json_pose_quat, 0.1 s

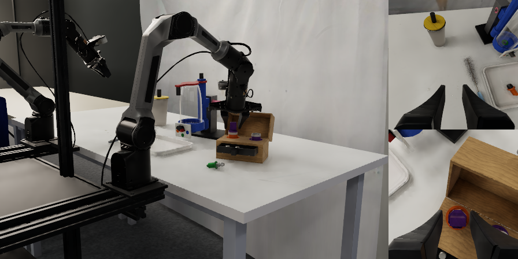R 413 -235 104, 30 39 -87, 79 -62 -1, 38. L 245 278 248, 67 -4 -74, -9 -100 -3, 25. Camera -523 -1103 349, 65 73 -20, 75 -66 0
{"right": {"position": [0.413, -0.235, 0.104], "rotation": [0.116, -0.871, -0.421, -0.226], "gripper": 0.038}, "left": {"position": [0.245, 0.278, 0.248], "rotation": [0.002, 0.932, -0.046, 0.358], "gripper": 0.025}}

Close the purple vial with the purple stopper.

{"right": {"rotation": [0.116, -0.870, -0.421, -0.227], "gripper": 0.034}, "left": {"rotation": [0.003, 0.933, -0.047, 0.358], "gripper": 0.026}}
